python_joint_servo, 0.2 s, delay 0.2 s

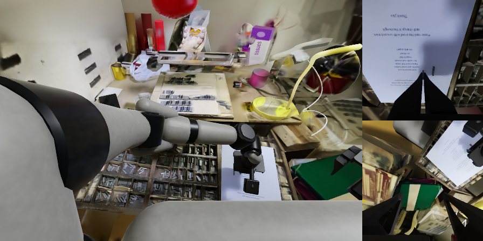R joints -74 119 -92 -129 -26 -24 -54, 220 -364 122, 0 -1 -100, 87 49 0, 89. L joints -47 -7 -87 -73 -54 -16 -69, 366 -175 -76, 11 2 -99, 17 98 4, 3. Torso joints 520. Base. Camera 64 61 522, 69 0 -72, 0 -100 0
right.servo_j([-1.300, 2.074, -1.609, -2.252, -0.458, -0.419, -0.948])
right.gripper.move(0.089)
left.servo_j([-0.818, -0.116, -1.521, -1.269, -0.941, -0.284, -1.208])
left.gripper.move(0.003)
torso.move(0.520)
base.move(0.000, 0.000, 0.000)

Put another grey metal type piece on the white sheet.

left.servo_j([-0.818, -0.116, -1.528, -1.272, -0.941, -0.288, -1.208])
left.gripper.move(0.000)
